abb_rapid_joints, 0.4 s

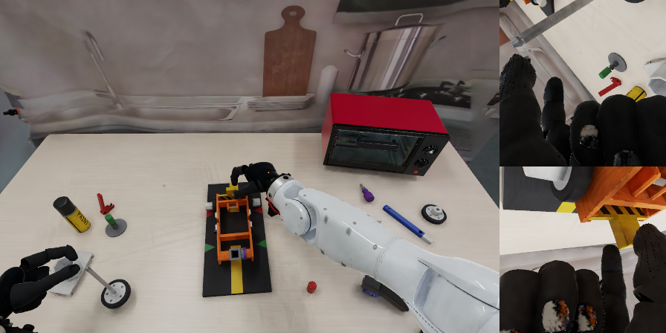R joints -47 -69 20 -59 -23 -1 -15, 567 40 104, -9 85 -52, -99 -10 0, 20, tips -3 -139 191, 4 -169 186, -4 -127 90, 6 -125 86, 10 -127 69. L joints 147 -53 -113 -119 -4 -2 11, 319 347 185, 51 -83 -23, 75 56 -35, 19, tips -20 145 188, -18 166 179, -11 134 94, -1 132 79, 10 126 67. Camera 93 -15 699, 68 1 -73, 0 -100 -2
T_ROB_R: MoveAbsJ [-46.7,-69.1,19.8,-59.4,-22.7,-1.1,-14.7], vmax, fine, tool0;
T_ROB_R: g_MoveTo 19.9;
T_ROB_R: Set_thumb [-2.7,-139.2,191.3];
T_ROB_R: Set_index [3.7,-169.5,185.5];
T_ROB_R: Set_middle [-3.8,-127.0,90.2];
T_ROB_R: Set_ring [6.4,-125.2,85.7];
T_ROB_R: Set_little [10.3,-126.7,69.3];
T_ROB_L: MoveAbsJ [147.3,-53.3,-113.0,-118.9,-3.6,-2.1,11.0], vmax, fine, tool0;
T_ROB_L: g_MoveTo 18.7;
T_ROB_L: Set_thumb [-19.7,145.2,187.6];
T_ROB_L: Set_index [-17.6,166.1,179.4];
T_ROB_L: Set_middle [-11.0,133.8,94.4];
T_ROB_L: Set_ring [-1.4,131.8,79.4];
T_ROB_L: Set_little [9.8,125.8,67.1];

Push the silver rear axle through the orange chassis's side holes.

T_ROB_R: g_MoveTo 23.3;
T_ROB_R: Set_thumb [-2.1,-139.7,191.0];
T_ROB_R: Set_index [4.1,-168.9,185.1];
T_ROB_L: MoveAbsJ [146.3,-61.3,-104.6,-113.2,10.3,-7.2,25.8], vmax, fine, tool0;
T_ROB_L: g_MoveTo 20.1;
